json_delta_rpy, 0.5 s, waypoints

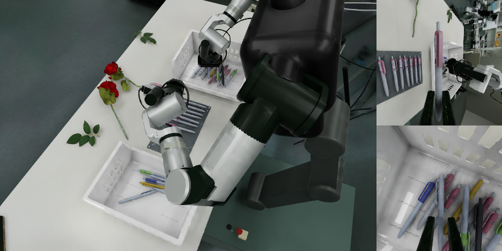R 283 -348 51, 11 -32 -94, -94 -35 0, 18. L 307 7 235, 18 -80 -58, -2 -59 81, 10. Camera 38 609 1007, 19 -52 -84, -94 -35 0

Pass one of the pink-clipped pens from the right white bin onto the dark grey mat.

{"right": {"position": {"x": 0.3, "y": -0.5, "z": 0.2}, "rotation": {"roll": -0.2, "pitch": 0.0, "yaw": 0.2}, "grip": 0.20}, "left": {"position": {"x": -59.4, "y": -11.6, "z": -133.4}, "rotation": {"roll": 25.8, "pitch": 10.4, "yaw": -1.8}, "grip": 0.00}}
